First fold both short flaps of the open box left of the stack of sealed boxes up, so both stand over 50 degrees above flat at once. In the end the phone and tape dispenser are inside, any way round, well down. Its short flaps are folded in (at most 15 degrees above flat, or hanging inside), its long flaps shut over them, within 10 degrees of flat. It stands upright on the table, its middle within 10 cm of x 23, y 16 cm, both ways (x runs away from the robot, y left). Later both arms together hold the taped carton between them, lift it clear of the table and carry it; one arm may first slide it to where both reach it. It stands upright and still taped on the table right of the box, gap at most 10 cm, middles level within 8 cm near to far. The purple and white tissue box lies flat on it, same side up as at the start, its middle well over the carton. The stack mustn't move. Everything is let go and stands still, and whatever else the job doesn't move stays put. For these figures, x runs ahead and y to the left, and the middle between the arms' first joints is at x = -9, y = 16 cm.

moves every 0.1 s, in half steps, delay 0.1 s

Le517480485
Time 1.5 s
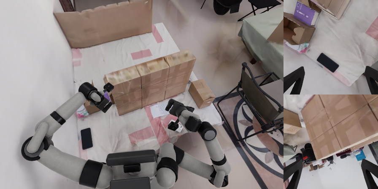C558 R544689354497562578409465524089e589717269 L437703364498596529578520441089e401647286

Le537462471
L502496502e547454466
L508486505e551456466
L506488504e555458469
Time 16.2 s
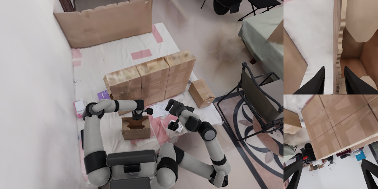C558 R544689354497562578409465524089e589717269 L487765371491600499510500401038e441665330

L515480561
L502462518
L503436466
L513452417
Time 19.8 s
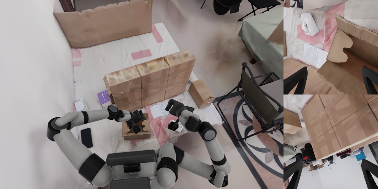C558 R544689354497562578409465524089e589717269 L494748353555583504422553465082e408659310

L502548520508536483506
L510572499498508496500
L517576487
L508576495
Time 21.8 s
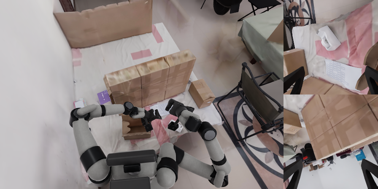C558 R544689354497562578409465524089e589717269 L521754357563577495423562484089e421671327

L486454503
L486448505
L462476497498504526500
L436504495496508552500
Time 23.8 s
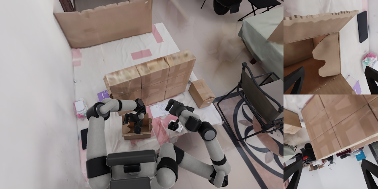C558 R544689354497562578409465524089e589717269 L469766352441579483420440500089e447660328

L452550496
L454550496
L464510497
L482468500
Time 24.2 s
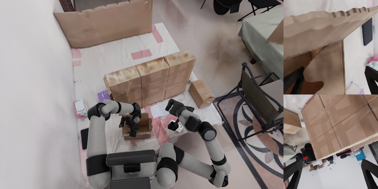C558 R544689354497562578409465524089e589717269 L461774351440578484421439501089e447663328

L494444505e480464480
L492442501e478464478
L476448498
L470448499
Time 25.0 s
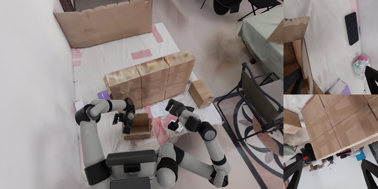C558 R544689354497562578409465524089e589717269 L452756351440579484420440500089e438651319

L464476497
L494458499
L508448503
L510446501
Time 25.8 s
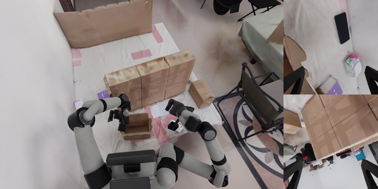C558 R544689354497562578409465524089e589717269 L448745351440578484421439500089e436644312

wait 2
L490464499500498500500
L482430498504496500500
L455462506522474504494
L436516503534454507494
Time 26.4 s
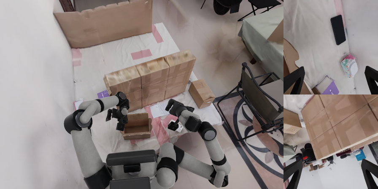C558 R544689354497562578409465524089e589717269 L445737351440579485421439491087e434642308

L414556493534448507490
L414560497536450507493
L418560501536450507490
L418562499536450507494e442530503
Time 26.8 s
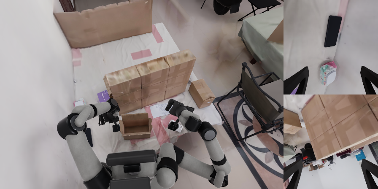C558 R544689354497562578409465524089e589717269 L427749351442580483437443448073e428642305

L416566495534448507491e431540506
L414570491534448505494
L414568493534448505490
L416568491534448505493
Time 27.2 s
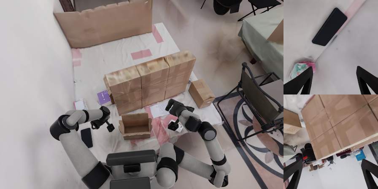C558 R544689354497562578409465524089e589717269 L410762350445582482465459416061e417650306

L412566494536448507490e433564506
L408568492534448507494e428574500
L410572490534448505491
L409570490534446507494
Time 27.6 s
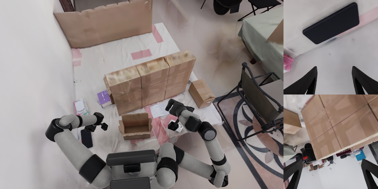C558 R544689354497562578409465524089e589717269 L392775350448584484502482402048e406662308

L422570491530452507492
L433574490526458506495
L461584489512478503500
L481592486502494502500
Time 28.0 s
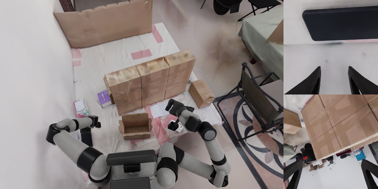C558 R544689354497562578409465524089e589717269 L379788350449585485530501405040e400675310

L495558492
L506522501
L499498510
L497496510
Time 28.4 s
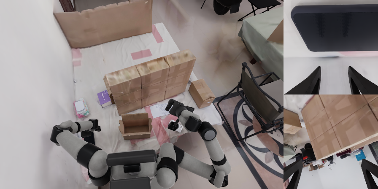C558 R544689354497562578409465524089e589717269 L379796347450585483530499405040e399682312

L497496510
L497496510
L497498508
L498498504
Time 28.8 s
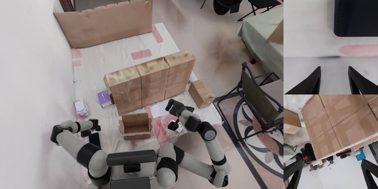C558 R544689354497562578409465524089e589717269 L379796348449585484530500405040e399682312

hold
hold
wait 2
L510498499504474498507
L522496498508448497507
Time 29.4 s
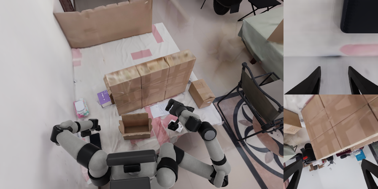C558 R544689354497562578409465524089e589717269 L379795349450585483536502407042e399683312

L528498496508440495512
L526506480505440492508
L526508478505440492512
L522504482506440495508
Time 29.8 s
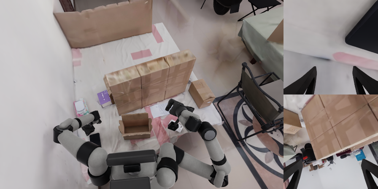C558 R544689354497562578409465524089e589717269 L386794351463589473568506427055e398688313

L522504480506440495512
L522508478504440494508
L520508476504440494512e492518495
L522508474504440494508e502496500
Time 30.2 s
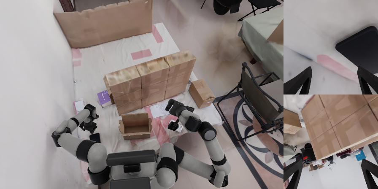C558 R544689354497562578409465524089e589717269 L392793349484593466595505469071e395694312

L521500490506440495512
L523490508512440495509
L522492500510440497512
L521488508510442497508
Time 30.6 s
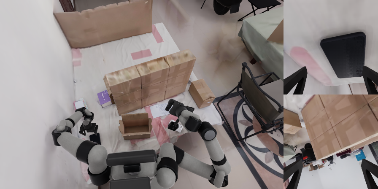C558 R544689354497562578409465524089e589717269 L396795343503594466599502514085e397689313

L520484528512468497500
L508490519506494501500
hold
L503504494
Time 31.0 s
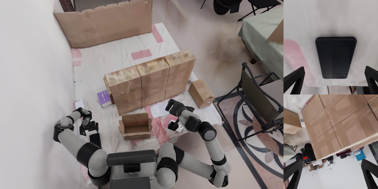C558 R544689354497562578409465524089e589717269 L398792348507596472596500527089e400684314

L500504496
L501504494
L500502496
hold
hold
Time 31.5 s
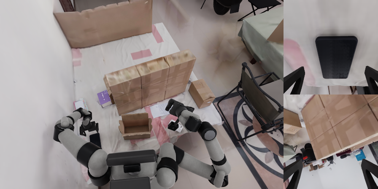C558 R544689354497562578409465524089e589717270 L398792348507596472596501527089e400684314

hold
R498500502e500500502
R496502506498498504500e502498504
R491502509497498510500e503498508
R485502515495496516500e505496512
R478498520494494520500e506494519
R474500526492494523500e508492523
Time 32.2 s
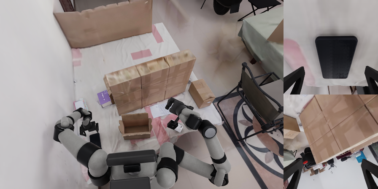C558 R542690357489565575413458525089e589717271 L398792348507596472596501527089e400684314

R469500529490494527500e508490525
R465500531487494529500e508488529
R463500535487494531500e509488531
R461500537487494535500e509486533
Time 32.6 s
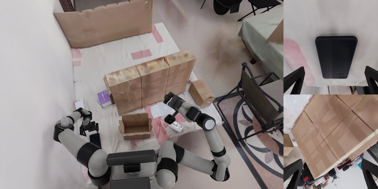C558 R537691364473568568423443527089e591715277 L398792348507596472596501527089e400684314

R460502541483496535500e509484533
R460504543481498535500e509482537
R460504545479500536500e509480537
R462508547477504536500e507480537
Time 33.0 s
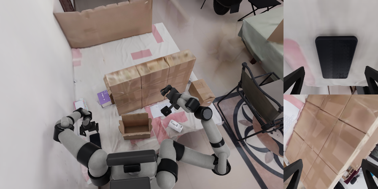C558 R529693373454568557440429537089e593712283 L398792348507596472596501527089e400684314

R464512549477508534500e507476537
R466516549475510534500e505474535
R468524549473512532500e505472535
R473532552472516528500e503472534
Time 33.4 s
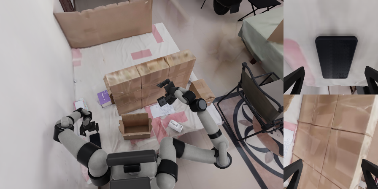C558 R524698382443566549460426553089e594709289 L398792348507596472596501527089e400684314

R480538550472520524500e503470532
R484546545470522522500e502468528
R491554539468526517500e502466526
R499564536469528513500e500466524
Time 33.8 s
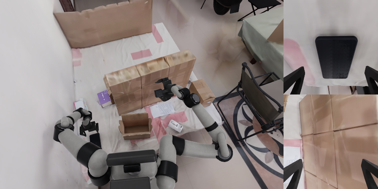C558 R520711393438567541486439578089e594703296 L398792348507596472596501527089e400684314

R506570529469530507500e500466522
R512576519468532503500e498466518
R519578508470532499500e499464514
R528578498472532496500e499464510
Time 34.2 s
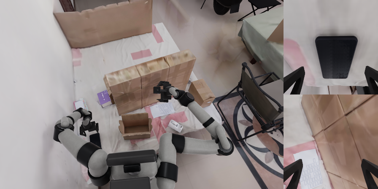C558 R523729397444574537508460591089e594697300 L398792348507596472596501527089e400684314

R537586489471532489500e497466508
R544586476471532487500e497466506
R549574470475532484500e498466502
R554572460473530482500e496468502
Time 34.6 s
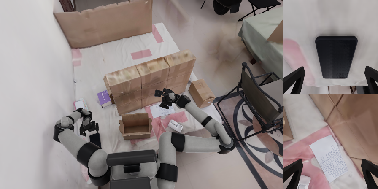C558 R532748392459586531528479594089e594691301 L398792348507596472596501527089e400684314

R555572448473526482500e496472500
R560554451480526478500e496470496
R561550443478524478500e496470496
R554548434478520478500e497474494
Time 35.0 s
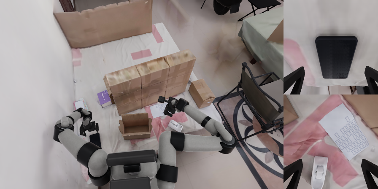C558 R542762381474594520542492591089e593686301 L398792348507596472596501527089e400684314

R555536440482518478500e497476494
R553524448486516479500e497476492
R549520448486514481500e497480492
R540516451487512485500e497484494
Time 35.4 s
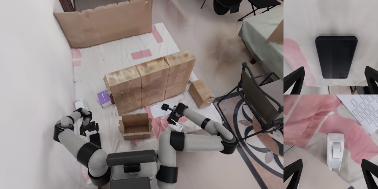C558 R552771367489599507552500585089e592682300 L398792348507596472596501527089e400684314

R537508463491510485500e499484494
R531508465491508487500e499488494
R520506474495504492500e498492496
R515498489499502494500e498492496
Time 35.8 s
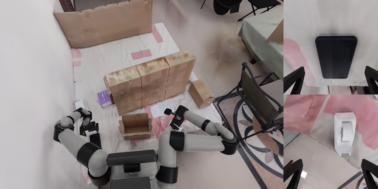C558 R559774358498600500558501582089e592680299 L398792348507596472596501527089e400684314

R508498495e500496498
hold
hold
hold
